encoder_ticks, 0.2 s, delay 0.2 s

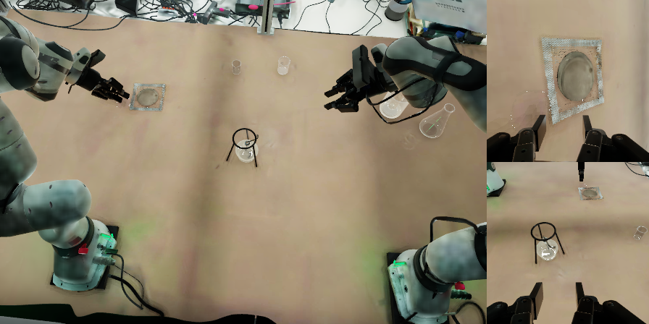R joints 21 -10 4 -138 59 133 -106, 434 -195 292, 1 71 -71, 100 -2 0, 41. L joints 18 29 -4 -120 -50 126 56, 538 527 53, 1 -67 -74, -4 -74 67, 46. Camera -230 22 1211, 43 2 -90, 9 -100 2
2285,1935,2089,477,2722,3560,843,41,2256,2374,2002,682,1476,3483,2686,46

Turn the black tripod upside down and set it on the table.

2285,1935,2089,477,2722,3560,843,40,2255,2369,2024,674,1513,3479,2666,45
